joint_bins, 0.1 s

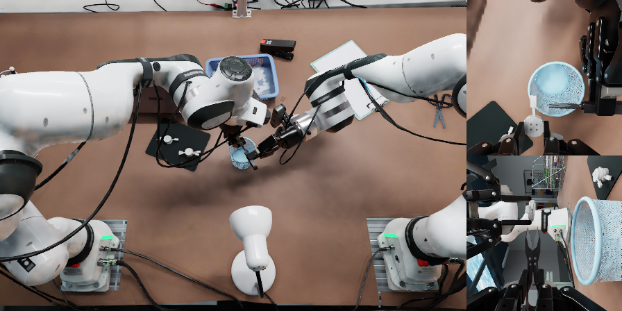R joints 4 38 32 -128 84 108 -71, 248 -13 154, -49 87 1, 0 1 -100, 17. L joints -43 13 -14 -118 4 126 -1, 304 56 171, -4 7 -100, -86 -51 0, 27. Camera -46 29 1028, 32 2 -95, -1 -100 -2

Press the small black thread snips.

128 128 128 128 128 128 128 46 128 128 128 128 128 128 128 1
